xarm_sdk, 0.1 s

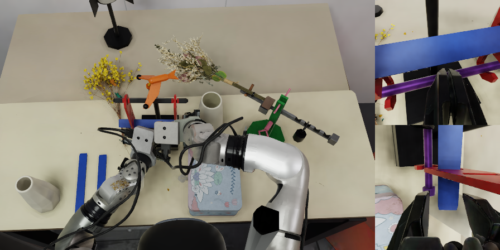R 368 -12 136, 57 17 -80, 82 -4 57, 33. L 375 65 94, 89 -32 -33, -34 -94 1, 0. Camera -9 -3 864, 46 -2 -89, -5 -100 -1
right.set_servo_cartesian([367.6, -11.6, 135.5, 144.6, -9.1, 93.6])
right.set_gripper_position(342)
left.set_servo_cartesian([375.2, 64.5, 94.2, 179.1, -71.0, -18.8])
left.set_gripper_position(0)

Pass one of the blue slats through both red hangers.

right.set_servo_cartesian([368.8, -15.0, 134.2, 144.4, -8.6, 93.1])
right.set_gripper_position(345)
left.set_servo_cartesian([375.3, 64.6, 94.2, 179.0, -71.0, -18.7])
